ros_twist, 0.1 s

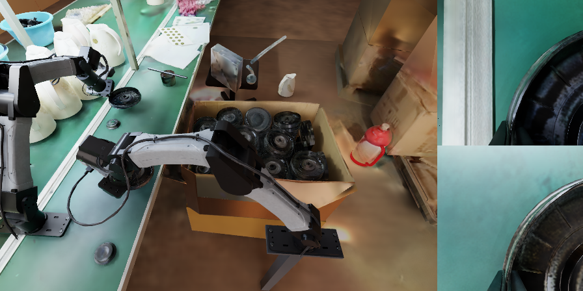R 107 160 71, 17 43 -89, 94 -35 1, 4. L 564 365 64, 49 -2 -87, -5 -100 -1, 3. Camera -230 -170 672, 65 4 -76, 6 -100 0

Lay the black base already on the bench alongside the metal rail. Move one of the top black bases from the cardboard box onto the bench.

right_twist: {linear: {x: -0.022, y: 0.013, z: -0.071}, angular: {x: -0.03, y: 0.01, z: 0.06}}
right_gripper: {position: 0.000}
left_twist: {linear: {x: 0.017, y: 0.009, z: -0.045}, angular: {x: -0.01, y: -0.06, z: 0.00}}
left_gripper: {position: 0.000}
